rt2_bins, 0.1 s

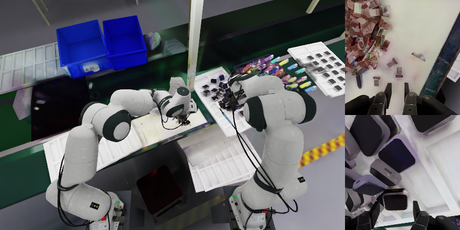R 608 -378 70, 29 37 -88, -95 18 -24, 58. L 492 -59 37, -1 1 -100, -73 -68 0, 25. Camera -104 3 1147, 52 0 -86, -4 -100 -2

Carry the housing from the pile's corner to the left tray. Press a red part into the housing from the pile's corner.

0 129 129 126 128 128 128 89 128 128 126 128 128 128 186
